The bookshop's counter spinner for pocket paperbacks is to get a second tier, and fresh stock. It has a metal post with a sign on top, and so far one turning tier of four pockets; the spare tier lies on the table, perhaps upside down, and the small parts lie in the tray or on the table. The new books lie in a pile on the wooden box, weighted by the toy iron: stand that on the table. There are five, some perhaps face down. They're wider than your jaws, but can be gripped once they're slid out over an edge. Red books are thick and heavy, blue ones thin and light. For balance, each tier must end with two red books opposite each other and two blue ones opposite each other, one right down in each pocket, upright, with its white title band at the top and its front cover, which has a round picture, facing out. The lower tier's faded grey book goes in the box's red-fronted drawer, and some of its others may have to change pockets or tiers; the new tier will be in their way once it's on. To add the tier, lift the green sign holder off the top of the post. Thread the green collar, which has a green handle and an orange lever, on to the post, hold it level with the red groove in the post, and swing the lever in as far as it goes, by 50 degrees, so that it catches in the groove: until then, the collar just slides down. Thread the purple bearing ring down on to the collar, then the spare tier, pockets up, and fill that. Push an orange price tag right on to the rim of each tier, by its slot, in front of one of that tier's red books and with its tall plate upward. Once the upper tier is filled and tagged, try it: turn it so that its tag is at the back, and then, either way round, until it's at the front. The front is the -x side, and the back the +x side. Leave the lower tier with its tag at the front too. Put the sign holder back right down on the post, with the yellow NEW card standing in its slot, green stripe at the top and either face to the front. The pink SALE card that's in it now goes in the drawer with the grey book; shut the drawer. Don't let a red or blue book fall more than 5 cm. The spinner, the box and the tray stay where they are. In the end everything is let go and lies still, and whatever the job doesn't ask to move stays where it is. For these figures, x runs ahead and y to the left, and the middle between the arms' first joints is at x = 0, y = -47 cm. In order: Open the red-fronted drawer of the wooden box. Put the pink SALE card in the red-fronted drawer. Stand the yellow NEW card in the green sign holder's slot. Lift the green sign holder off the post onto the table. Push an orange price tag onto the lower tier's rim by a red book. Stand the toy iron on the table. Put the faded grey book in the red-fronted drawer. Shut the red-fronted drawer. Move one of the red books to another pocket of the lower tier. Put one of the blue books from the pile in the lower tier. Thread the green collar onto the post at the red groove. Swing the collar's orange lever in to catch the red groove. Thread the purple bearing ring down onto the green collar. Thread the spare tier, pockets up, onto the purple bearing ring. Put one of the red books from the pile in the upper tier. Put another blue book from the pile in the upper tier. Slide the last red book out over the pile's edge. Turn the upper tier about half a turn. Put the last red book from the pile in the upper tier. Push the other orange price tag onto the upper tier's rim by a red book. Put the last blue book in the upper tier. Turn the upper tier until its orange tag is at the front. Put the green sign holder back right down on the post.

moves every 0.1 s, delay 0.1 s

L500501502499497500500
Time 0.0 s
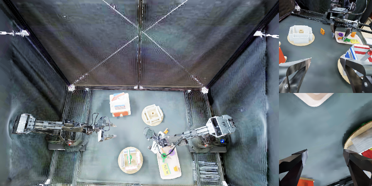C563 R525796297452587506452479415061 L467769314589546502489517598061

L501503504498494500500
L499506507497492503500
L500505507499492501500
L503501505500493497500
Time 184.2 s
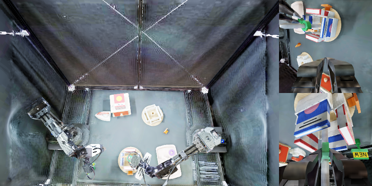C563 R498775267442576530453499412012 L453759283557582509581443512000

R500503500
hold
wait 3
L515501498
L530502497
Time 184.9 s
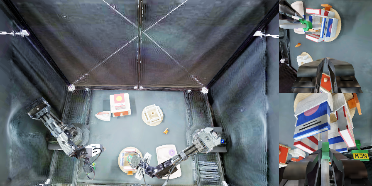C563 R498776267442576530453499412012 L454759283557582509581443512000

L528500498
L531496497
L537494495
L544494495
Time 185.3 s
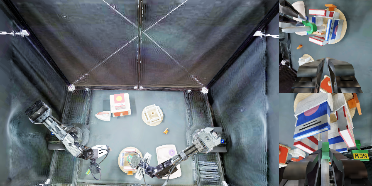C563 R498776267442576530453499412012 L463760282556582510582443510000

L533494498
L530503497
L532511495
L535514496
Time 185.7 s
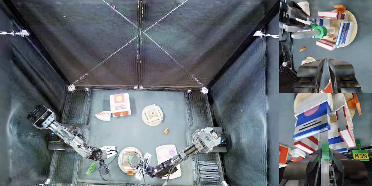C563 R498776267443576530453499412012 L475762281556582510582444511000

L526507498
L516509499
L509512499
L506515499
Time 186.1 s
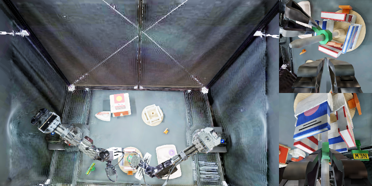C563 R498776267443576530453499412012 L482767280556582510582443511000

L503515502
L502513502
L501511502
L500509503
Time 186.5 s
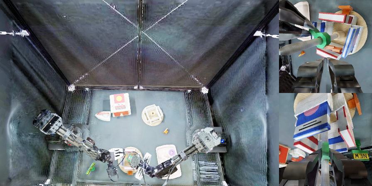C563 R498776267443576530453499412012 L483772279557582509581443511000

L500508503
L500508503
L501508503
L500507503
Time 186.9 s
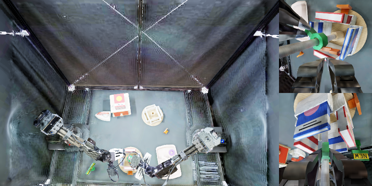C563 R498776267443576530453499412012 L483776279557582509581443511000

L500505502
L500502502
L500500502
L500499503
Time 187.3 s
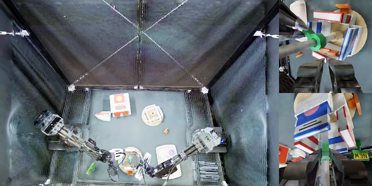C563 R498776267443576530453499412012 L483777279557582509581443511000

L500499503
L500499502
hold
hold
hold
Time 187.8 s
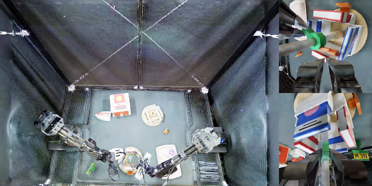C563 R498776267443576530453499412012 L483777280557582510581443512000

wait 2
L499499496
L498498491
L497498487
L496498484
L496498483
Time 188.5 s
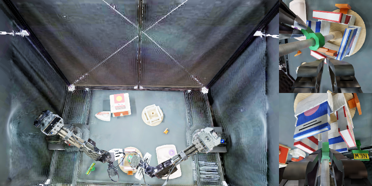C563 R498776267443576530453499412012 L482777279556582510581443514000

L496497484
L497498483
L498498482499502499500
L500498481
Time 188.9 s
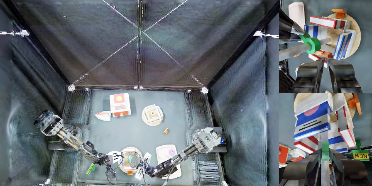C563 R498776267443576530453499412012 L480777275556582510581443514000

L501498481
L504497483
L506497484
L507497486
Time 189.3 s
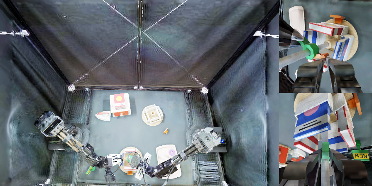C563 R498776267443576530453499412012 L480778271556582509581443514000

L507497487
L507497489
L508497490
L508497491
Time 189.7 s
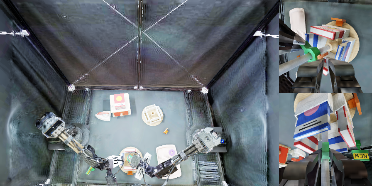C563 R498776267443576530453499412012 L481778269556582509581443514000

L507497491
L507498491
L506498492501501500500
L505498493
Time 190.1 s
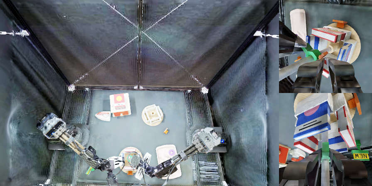C563 R498776267443576530453499412012 L482778268556582509581443514000

L504498493
L503498494
L503498494
L503497494
